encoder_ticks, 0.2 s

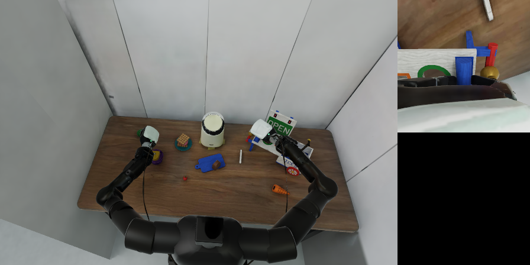R joints -54 -51 57 18 -55 -16 1, 581 -255 119, 27 -16 -95, 50 87 0, 20, tips -42 135 169, -40 180 163, -32 123 100, -54 126 97, -74 129 93. L joints -34 47 -38 1 81 11 -41, 536 364 56, 15 49 -86, 96 -29 1, 54, tips 12 116 182, 14 192 175, 16 127 110, 35 129 106, 53 131 102. Camera -137 25 1165, 57 4 -82, 6 -100 0
1437,1468,2694,2252,1426,1865,2054,20,-42,135,169,-40,180,163,-32,123,100,-54,126,97,-74,129,93,1665,2583,1617,2065,2974,2178,1586,54,12,116,182,14,192,175,16,127,110,35,129,106,53,131,102

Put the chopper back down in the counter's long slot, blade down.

1401,1465,2767,2293,1481,1867,2014,0,-42,134,169,-40,180,163,-32,123,99,-54,126,97,-74,129,93,1665,2583,1617,2065,2974,2178,1586,62,12,116,182,14,192,175,16,127,110,35,129,106,53,131,102
